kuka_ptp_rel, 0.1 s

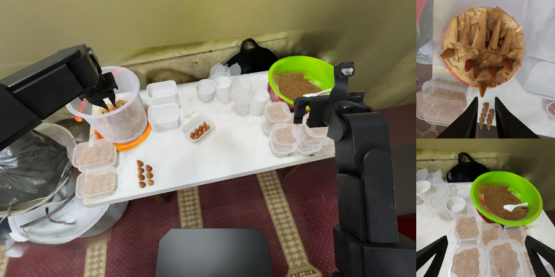R joints -1 10 -3 -116 -4 2 59, 548 -258 249, 85 -6 -52, 1 -99 12, 99. L joints 52 -40 -63 73 72 55 -77, 610 343 162, 1 2 -100, 46 -89 -1, 21. Torso joints 0. Base. Camera 218 25 623, 50 0 -87, 0 -100 0

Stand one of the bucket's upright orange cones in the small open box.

L: PTP_REL {A1 0.00, A2 0.81, A3 0.28, A4 -1.20, A5 0.09, A6 0.81, A7 0.43}
L: GRIP(20.5)
